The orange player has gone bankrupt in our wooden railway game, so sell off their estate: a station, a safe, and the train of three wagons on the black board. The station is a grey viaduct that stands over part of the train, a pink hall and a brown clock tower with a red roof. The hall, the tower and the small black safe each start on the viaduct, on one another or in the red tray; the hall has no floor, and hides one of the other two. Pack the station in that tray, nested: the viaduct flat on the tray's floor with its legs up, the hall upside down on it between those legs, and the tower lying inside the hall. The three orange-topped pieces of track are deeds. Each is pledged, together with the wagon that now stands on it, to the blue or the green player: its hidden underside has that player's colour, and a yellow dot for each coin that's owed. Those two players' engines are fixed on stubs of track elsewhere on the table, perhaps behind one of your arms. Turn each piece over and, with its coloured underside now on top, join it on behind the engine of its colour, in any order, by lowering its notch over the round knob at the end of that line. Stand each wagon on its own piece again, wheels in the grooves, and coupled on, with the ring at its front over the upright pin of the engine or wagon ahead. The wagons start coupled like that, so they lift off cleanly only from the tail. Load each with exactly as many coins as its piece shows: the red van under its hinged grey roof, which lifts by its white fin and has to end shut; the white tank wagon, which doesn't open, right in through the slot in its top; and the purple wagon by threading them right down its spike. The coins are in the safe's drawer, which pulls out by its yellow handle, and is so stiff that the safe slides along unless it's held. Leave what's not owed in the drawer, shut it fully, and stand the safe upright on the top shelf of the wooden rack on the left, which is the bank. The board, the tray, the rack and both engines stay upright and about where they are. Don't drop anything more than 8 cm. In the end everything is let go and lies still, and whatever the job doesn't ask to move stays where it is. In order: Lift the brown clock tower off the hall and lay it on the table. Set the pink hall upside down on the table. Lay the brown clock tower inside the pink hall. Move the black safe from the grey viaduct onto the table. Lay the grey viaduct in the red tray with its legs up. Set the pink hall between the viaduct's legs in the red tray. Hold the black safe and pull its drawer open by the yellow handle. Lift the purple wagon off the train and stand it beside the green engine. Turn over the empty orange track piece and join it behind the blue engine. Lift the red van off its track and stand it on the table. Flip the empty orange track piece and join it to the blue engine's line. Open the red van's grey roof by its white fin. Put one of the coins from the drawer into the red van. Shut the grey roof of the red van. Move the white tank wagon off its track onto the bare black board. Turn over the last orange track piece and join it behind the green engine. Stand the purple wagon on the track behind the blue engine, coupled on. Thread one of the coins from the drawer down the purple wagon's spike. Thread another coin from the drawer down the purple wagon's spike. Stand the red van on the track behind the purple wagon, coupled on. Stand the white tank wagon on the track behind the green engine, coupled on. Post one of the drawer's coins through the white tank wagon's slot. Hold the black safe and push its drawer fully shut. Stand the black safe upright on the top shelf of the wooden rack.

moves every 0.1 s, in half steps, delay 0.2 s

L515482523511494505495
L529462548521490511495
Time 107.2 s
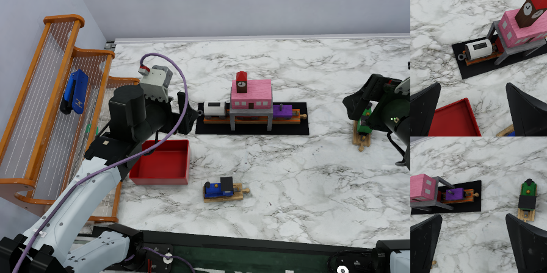C559 R569659360489540591593536496086 L464668371542541581591485461085

L551448564529486513492
L562420576541482512495
L565402575550476507487
L564398568553474502490
